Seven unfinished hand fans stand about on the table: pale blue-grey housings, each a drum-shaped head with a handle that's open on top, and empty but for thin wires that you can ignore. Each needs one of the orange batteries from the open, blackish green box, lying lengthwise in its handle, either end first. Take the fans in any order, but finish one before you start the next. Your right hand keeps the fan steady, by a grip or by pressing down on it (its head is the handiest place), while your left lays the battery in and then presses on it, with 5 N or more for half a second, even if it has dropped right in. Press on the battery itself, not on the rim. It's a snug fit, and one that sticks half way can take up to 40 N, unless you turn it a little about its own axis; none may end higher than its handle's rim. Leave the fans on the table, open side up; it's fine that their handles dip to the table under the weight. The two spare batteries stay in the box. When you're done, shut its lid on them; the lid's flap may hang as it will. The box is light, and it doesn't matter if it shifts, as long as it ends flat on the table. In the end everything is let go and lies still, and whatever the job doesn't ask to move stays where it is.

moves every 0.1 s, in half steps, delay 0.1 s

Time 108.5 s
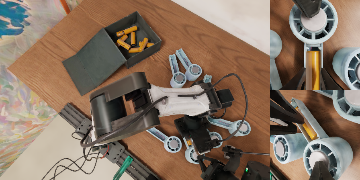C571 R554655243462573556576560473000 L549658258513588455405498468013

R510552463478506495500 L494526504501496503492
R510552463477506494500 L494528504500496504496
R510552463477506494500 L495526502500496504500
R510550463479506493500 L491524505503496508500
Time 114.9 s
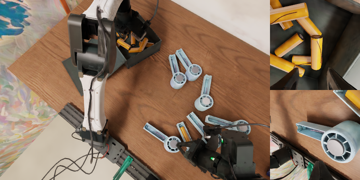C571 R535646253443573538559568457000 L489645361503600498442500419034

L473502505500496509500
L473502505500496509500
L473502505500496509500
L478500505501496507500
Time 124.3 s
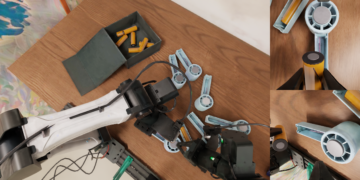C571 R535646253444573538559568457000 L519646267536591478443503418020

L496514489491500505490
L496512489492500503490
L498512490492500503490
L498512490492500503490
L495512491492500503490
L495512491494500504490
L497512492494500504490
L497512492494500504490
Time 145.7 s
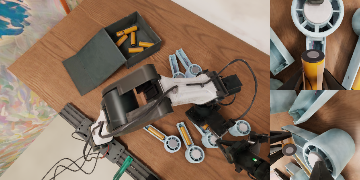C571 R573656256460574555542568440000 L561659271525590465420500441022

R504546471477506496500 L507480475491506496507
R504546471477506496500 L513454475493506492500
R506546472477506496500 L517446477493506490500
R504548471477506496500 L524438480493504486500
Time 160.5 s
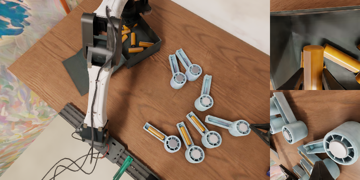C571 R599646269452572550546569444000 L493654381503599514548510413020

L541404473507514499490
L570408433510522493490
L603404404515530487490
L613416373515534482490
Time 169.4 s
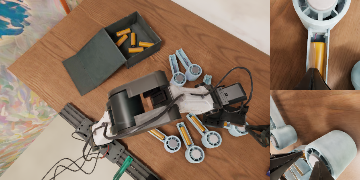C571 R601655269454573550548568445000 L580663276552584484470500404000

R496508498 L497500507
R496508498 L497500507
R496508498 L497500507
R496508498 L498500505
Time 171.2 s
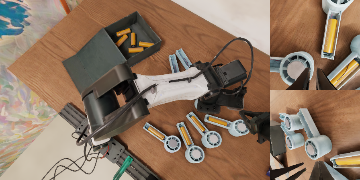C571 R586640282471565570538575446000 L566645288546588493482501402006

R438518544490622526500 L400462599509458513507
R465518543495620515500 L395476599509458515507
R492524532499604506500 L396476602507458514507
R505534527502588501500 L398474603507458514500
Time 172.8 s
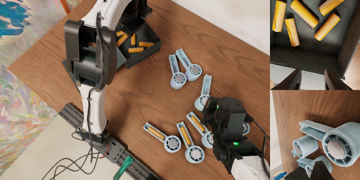C571 R568647293519567572481575436000 L490637359493599508570510430028

R505496504502506495500 L470532566504478506500
R505496504502506495500 L492540547505486504500
R505494504502506495500 L505530527504492502500
R505494504502506495500 L512522523505496498500
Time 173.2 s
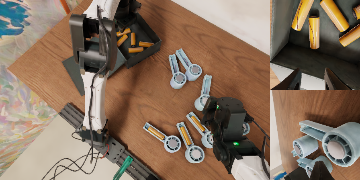C571 R568647293519567572481575436000 L483643367488599504577512437028

R505496504502506495500 L511512518505496498500
R505496504502506495500 L512508512
R505494504502506495500 L512508508
R505496504502506495500 L511508509
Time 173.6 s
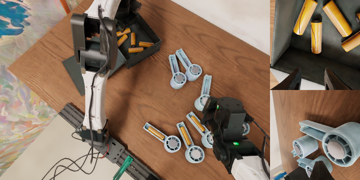C571 R568647293519567572481575436000 L483644369488599506577513438028

R505494504502506495500 L511508509
R505496504502506495500 L511508509
R505494504502506495500 L511506509
R505494504502506495500 L511506509
R505496504502506495500 L511506509
R505496504502506495500 L511506509
R505496504502506495500 L511506509
R505496504502506495500 L511506509
R505496504502506495500 L509504509
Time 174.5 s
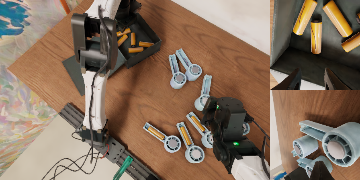C571 R568647293519567572481575436000 L483645369488599505578513438028

R503494503502506495500 L509498509
R503494503503504497500 L509494509
R503494503 L510494507
R501496503 L510494507
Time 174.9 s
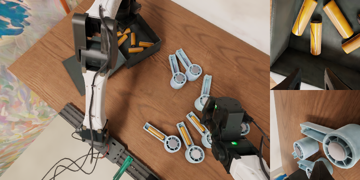C571 R569647293521566572482575437000 L483646369488599505578513439028

L508494506
L507494508
L506494507
L506494507
L506496505
L508494506
L506496505
L506496505
L506494505
L506494505
R500476504503500499500 L507506508
R500452509506500501500 L508516510
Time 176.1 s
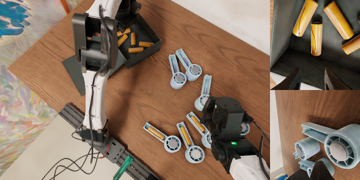C571 R569647294522565573481576438000 L483646369488599506578513439028

R498438510506500501500 L507544514503504499500
R496434505506500501500 L505570513
R496472498504500500500 L503586503494506499500
R499514493503500499500 L503590497493506501500
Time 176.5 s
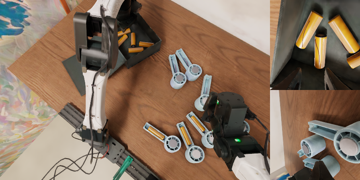C571 R568642296522565573481576438000 L484652374489599511578515440028

R501534487 L502578492493506501500
R502554477489500499500 L501568487493506501500
R503554475487500500500 L501556487493506501500
R501538478489500499500 L501548487494504499500
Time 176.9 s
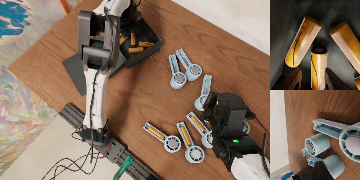C571 R568642297522562575481578441000 L484663375489599510578515439028

R502528481492500498500 L501536487494504499500
R501526483494500499500 L503528488494504499500
R501526483494500499500 L503522488496504500500
R502526481491500500500 L503522488496504500500
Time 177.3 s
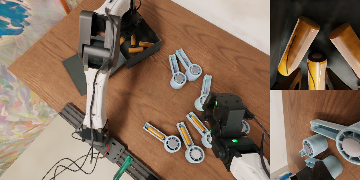C571 R568643296522562575481578440000 L484666374489599510578515439028

R500528480491500500500 L501520487496504500492
R502528481491500500500 L501516487493504501492
R502528481491500500500 L502512490496504500485
R500528480491500500500 L502512492496504500486
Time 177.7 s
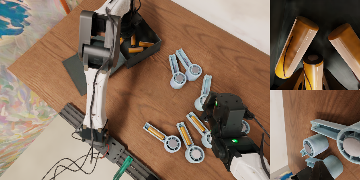C571 R568643297522562575481578441000 L484667374489599510578515439021

R502528481491500500500 L502512490496504500487
R502528481492500498500 L502512490496504500492
R502528481492500498500 L502512490496504500492
R502528481492500498500 L503492497498504499492
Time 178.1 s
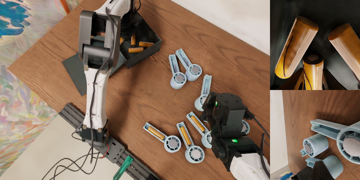C571 R568643297522562575481578441000 L484667374489599510578515439021

R502528481491500500500 L504472502500504500490
R500528480491500500500 L504470502
R500522485494500499500 L507458510505504498490
R500520485494500499500 L506450511507504499490
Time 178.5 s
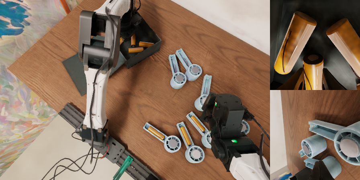C571 R568644296523563574481578440000 L484666373489599508578514438021

R500520485494500499500 L508444512508504497490
R501518487494500499500 L507442514510504498490
R501518487494500499500 L507444514510502498490
R501518487494500499500 L507446514510502498490
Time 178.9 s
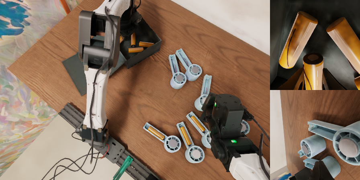C571 R568644296523563574481578440000 L484664373489599507577514438021

R501518487494500499500 L507446514511502496490
R501518487494500499500 L506446511510502498490
R501516487 L507444510510502498490
R502512492 L506442511511502496490
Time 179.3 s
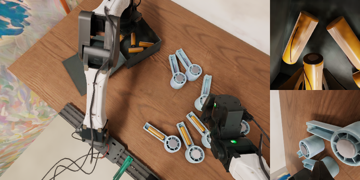C571 R568645295523564573481577439000 L484661373489599507577513438021

R501506494 L506448511511502496490
R500504496 L506452511511504496490
R500504496 L506454511511502496490
R500504496 L506454511511502496490
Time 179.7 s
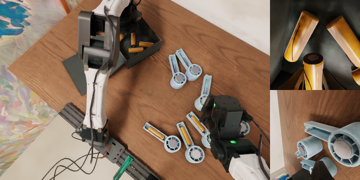C571 R568646294523565573481576438000 L484660373489599507577513438021

R502504496 L506454511511502496490
R502504496 L506454511512502497490
L506454511511502496490
L505454509510502498490
L506454511510502498490
L506454511511502496490
L506454511511502496490
L507458510510502498490
L507458510510502498490
L506458511510502498490
L506458511510502498490
L506458511510502498490
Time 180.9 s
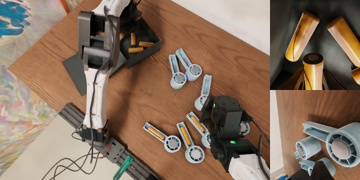C571 R568646294523565572481576438000 L484660374489599508577514438021

L505460509510502498490
L505460509510502498490
L505462509510502498490
L506462507510502498490
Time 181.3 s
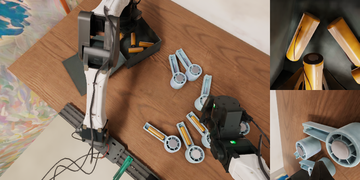C571 R568646294523565572481576438000 L484659374489599508577514438021

L504462506510502498490
L504462506508502497490
L504462506508502497490
L504462506508502497490
L505462509510502498490
L505462509510502498490
L506462507510502498490
L504462506508502497490
L504450502507502499490
L504436502507502499490
L526402496508504497490
L545372492511506496490
L582374465515500491490
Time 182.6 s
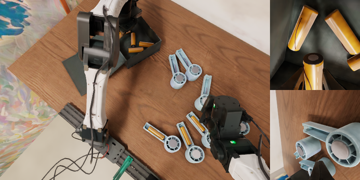C571 R568646294523565572481576438000 L484653372488599505577512437021

L617390437518496489490
L633424411519486487490
L632454400517478488490
L627480400517472488490
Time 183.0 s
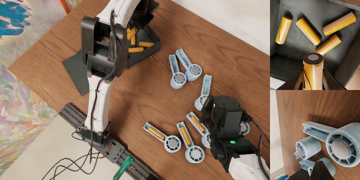C571 R568646294523565572481576438000 L502639362492599513576514437021

L622492402517468488490
L619492403518466489490
L618486405519464487490
L619482407521464488490
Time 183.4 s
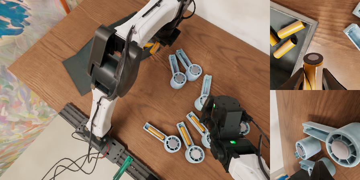C571 R568646294523565572481576438000 L525639346495598519582515445021

L620484410521464488490
L619486412523464488490
L620488416524462487490
L618494429523462488490
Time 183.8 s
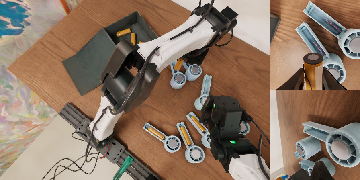C571 R568646294523565572481576438000 L547638329498596528588515455021

L611506434519464491490
L597520447519468493490
L585526458519472493490
L558534478515478496490
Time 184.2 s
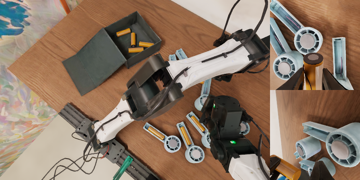C571 R568646294523565572481576438000 L566640317498594535593514467021

L535542496511482496490
L516536507508488497490
L509526509507492499490
L498520504505496504490
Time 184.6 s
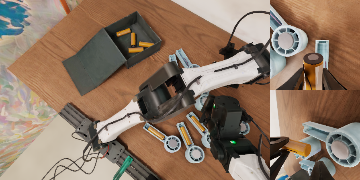C571 R568646294523565572481576438000 L573645315499592538596512474021

L495522502504496506490
L496520500504498506490
L496518500504498506490
L496516500502498505490
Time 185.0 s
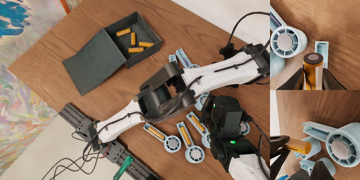C571 R568646294523565572481576438000 L573646315498592539596512475021

L496516500
L496516500
L496516498
L496516498
L496516500
L496516498
L496516500
L496516500
L496516500
R498510499 L496518505497500497490
R499522497 L493522510492502490490
R501538498 L489526506488504488490
R499552502 L489512504488506483490
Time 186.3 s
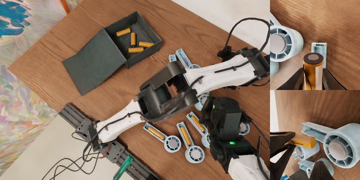C571 R568648294523565573481576438000 L573652316500593538596510475021

R500554500 L496498500492506483490
R501548498 L496498494494506489490
R498536495496498500500 L495514491493504497490
R499534488491498500500 L493530490493504501490
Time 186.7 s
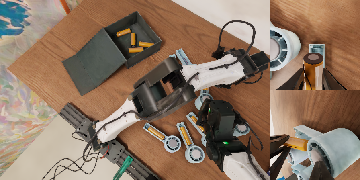C571 R568655293523565572481576437000 L573656317506593535597503474021

R498536486488498501500 L492534494493502501490
R497542483486498502500 L494534495494502504490
R496548480486496502500 L492536494494502504490
R495550478484496501500 L492536494494502504490
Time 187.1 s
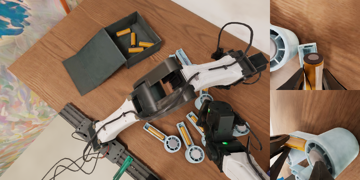C571 R568656293523566572481575437000 L573657316507594535596503473021

R496552476484496501500 L492536494494502504490
R496552476484496501500 L492536494494500504490
R496552476484496501500 L490534493494500504514
R494554475482496501500 L490534493494500504511
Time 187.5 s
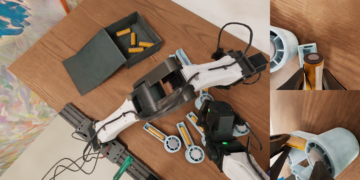C571 R568656293523565572481576437000 L573657316507593535596503473022

R494554475482496501500 L494506495495500502506
R496552476484496501500 L501472498496500498500
R497552477484498501500 L503462499
R496552476482498501500 L512454503500500491500
